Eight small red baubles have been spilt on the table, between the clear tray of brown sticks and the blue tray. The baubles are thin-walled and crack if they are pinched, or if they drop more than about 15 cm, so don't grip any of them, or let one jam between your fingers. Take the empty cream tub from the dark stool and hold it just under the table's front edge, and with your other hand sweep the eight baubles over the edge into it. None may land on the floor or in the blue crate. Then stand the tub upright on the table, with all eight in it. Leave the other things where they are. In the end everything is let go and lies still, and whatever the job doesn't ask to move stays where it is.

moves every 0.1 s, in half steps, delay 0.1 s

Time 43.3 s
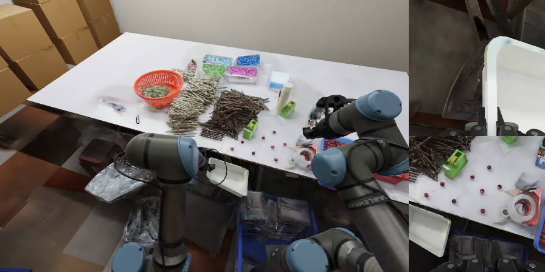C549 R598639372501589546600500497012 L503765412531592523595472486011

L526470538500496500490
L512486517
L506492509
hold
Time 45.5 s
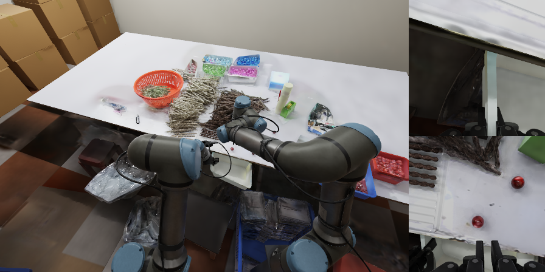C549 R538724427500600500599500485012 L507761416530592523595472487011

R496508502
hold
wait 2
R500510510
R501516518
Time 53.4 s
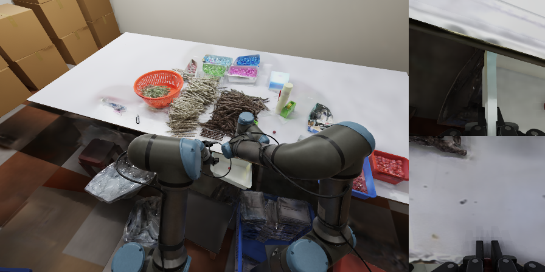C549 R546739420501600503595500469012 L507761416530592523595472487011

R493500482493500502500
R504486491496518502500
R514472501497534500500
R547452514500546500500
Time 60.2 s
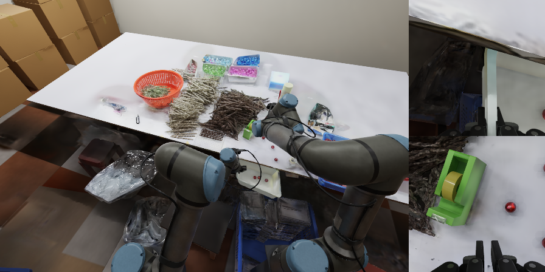C549 R580713442486596525595520475012 L546761402530592524595472487011

hold
hold
hold
hold
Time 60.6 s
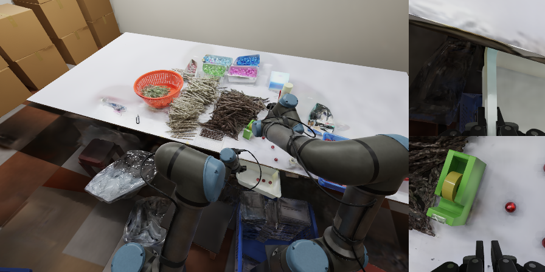C549 R580713442486596525595520475012 L546761402530592523595472487011

hold
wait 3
R505508506
R510516513
R517522518
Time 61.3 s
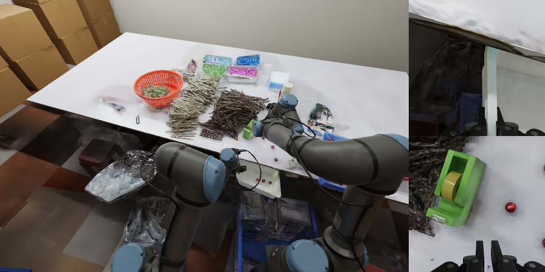C549 R581715443486596524595520475012 L546761402530592523595472487011

R517522518
R517522518
R515522519
R517522521
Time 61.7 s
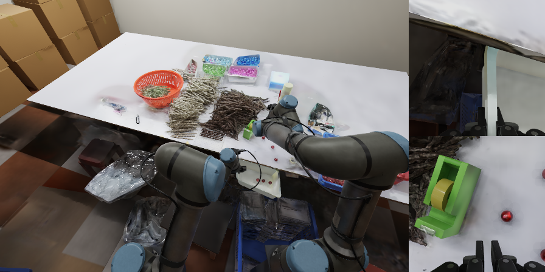C549 R583719446486596524595520475012 L546761402530592523595472487011

R515520519
R517520518
R517520518
R517522518
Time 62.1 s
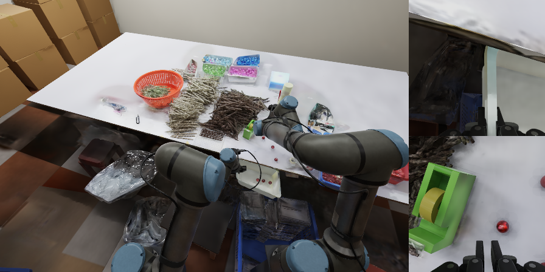C549 R586723450486596524595520475012 L546761402530592523595472487011

R515522519
R517522518502498501500
R518522519
R517522518
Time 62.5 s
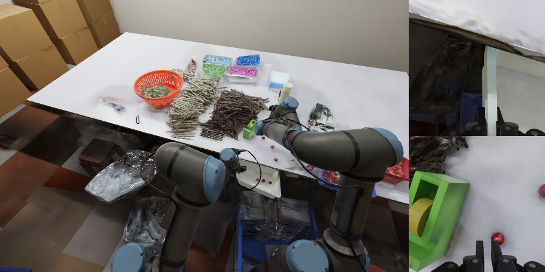C549 R589727453485596525595521475012 L546761402530592523595472487011

R514520518
R514520518
R515522517
R515524517
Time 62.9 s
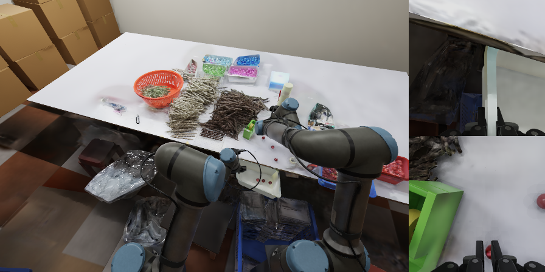C549 R591731456485596525595521475012 L546761402530592523595472487011

R509526514
R505526514
R500528507
R497528500
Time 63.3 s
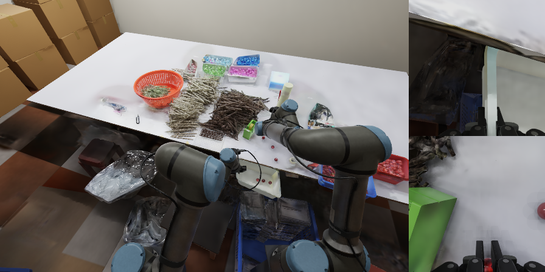C549 R592736458485596525595521475012 L546761402530592523595472487011

R495518486
R492510474497500498500
R491500466
R490498467495500496500
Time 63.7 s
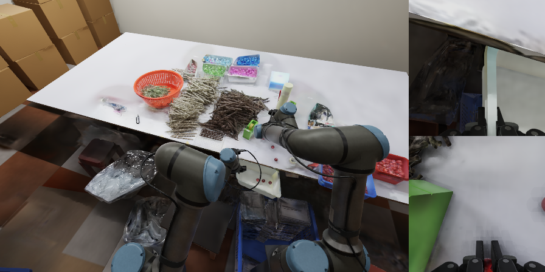C549 R591738455486596524595519475012 L546761402530592523595472487011

R493498467
R491498468497500498500
R493498467497500498500
R492498471
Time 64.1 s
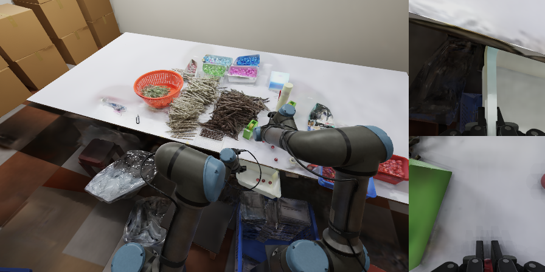C549 R589738449488597522595518475012 L546761402530592523595472487011

R493500470496498499500
R493498467496498499500
R491498466495498496500
R491498466495500496500
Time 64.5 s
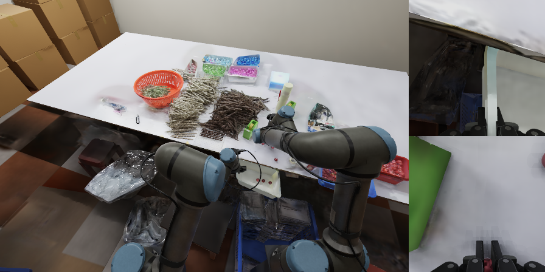C549 R588738443489598519596516475012 L546761402530592523595472487011

R493500467
R493500467496500499500
R493500467495500496500
R492498471
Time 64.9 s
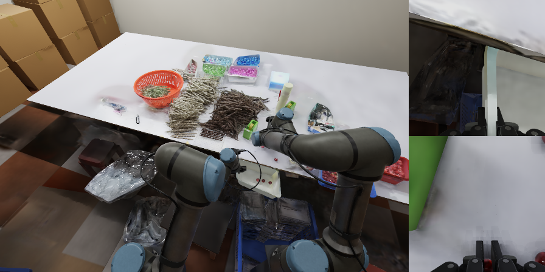C549 R587739438490598516596513475012 L546761402530592523595472487011

R493498470495500496500
R491498468
R491498466495500496500
R491500466
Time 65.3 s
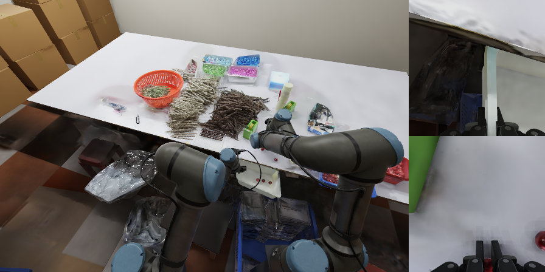C549 R585739432492599513596511474012 L546761402530592523595472487011

R493498467495500496500
R493500467496498499500
R493498467494498498500
R493500470
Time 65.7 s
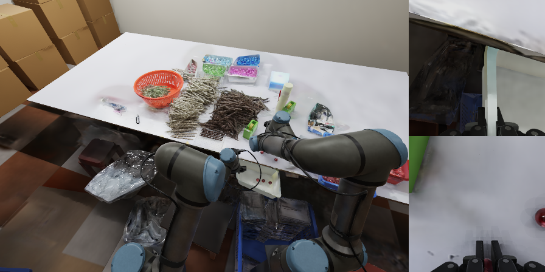C549 R584739426494599510596509475012 L546761402530592523595472487011

R491498468495500496500
R491500468
R491500466495500496500
R493500467
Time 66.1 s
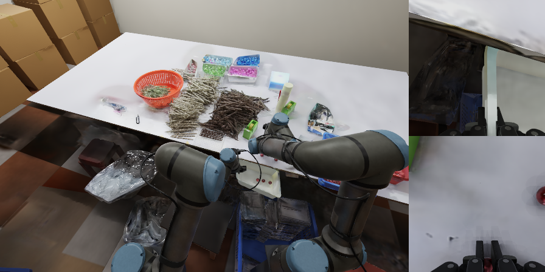C549 R582739421496600508597506475012 L546761402530592523595472487011

R493498467495500496500
R493498467494500498500
R493500467494500498500
R493500470
